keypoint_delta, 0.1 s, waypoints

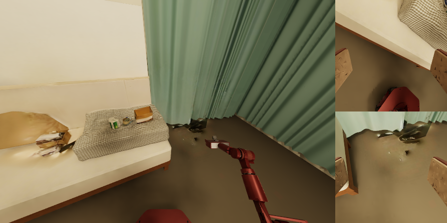R 387 656 532, -3 60 80, 100 0 3, 74. L -835 461 38, -2 80 61, 65 -45 61, 74. Base. Head 0 32. Camera 811, 1 56 83, 100 -2 0

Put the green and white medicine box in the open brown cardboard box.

R500501499 L500500500500500500500500500 B529504476
